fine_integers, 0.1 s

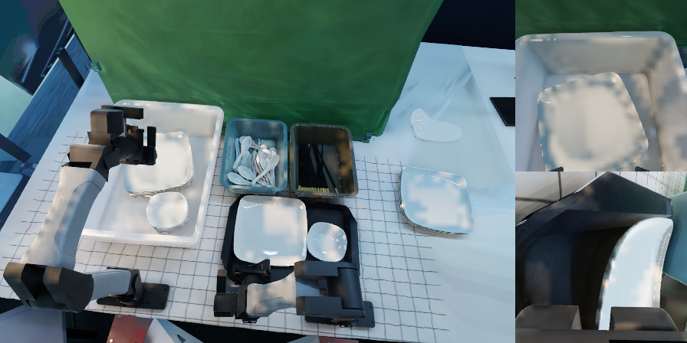R 122 -86 23, 81 2 -59, 59 -1 81, 2. L 338 298 252, 72 0 -70, -2 -100 -1, 73. Camera -112 -47 966, 51 2 -86, 7 -100 3
12230,-8565,2328,16640,16635,8658,239,33757,29842,25227,-28895,340,-12174,7313

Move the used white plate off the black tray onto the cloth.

12322,-9085,2748,15990,16297,8705,0,33753,29841,25211,-28908,330,-12151,7312
